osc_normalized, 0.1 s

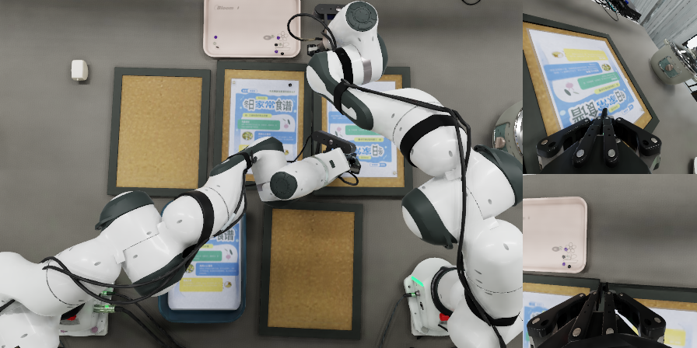R 672 -192 75, 13 8 -99, 2 -100 -8, 9. L 372 -281 43, 29 -65 -70, -44 -75 50, 0. Camera 209 -1 1267, 9 0 -100, 0 -100 0

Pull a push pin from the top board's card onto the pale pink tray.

[0.021, 0.043, -0.001, 0.005, -0.009, -0.002, 1.00, 0.000, 0.000, 0.000, 0.000, 0.000, 0.000, 1.00]
